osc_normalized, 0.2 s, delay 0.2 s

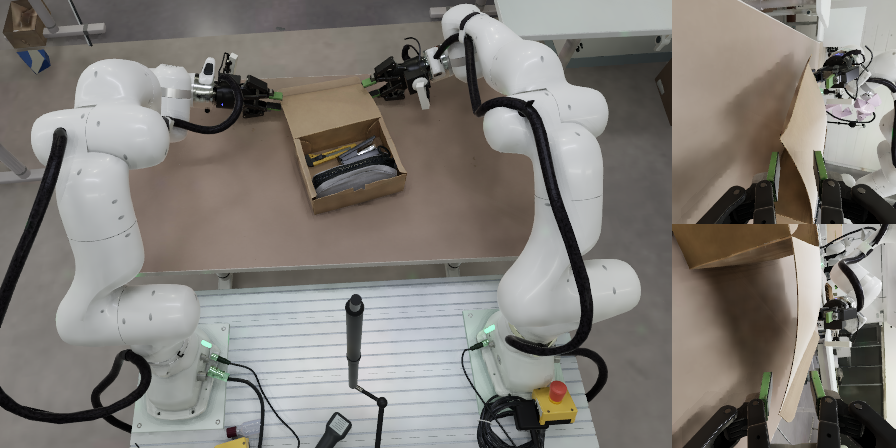R 658 -93 58, -16 95 -27, 12 29 95, 36. L 623 156 67, -1 -97 -26, 9 -26 96, 37. Camera -272 22 1138, 43 -1 -90, -5 -100 -2

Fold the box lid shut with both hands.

[-0.003, 0.015, 0.009, 0.007, 0.002, 0.004, 0.59, 0.006, -0.011, 0.010, -0.010, -0.011, -0.002, 0.59]
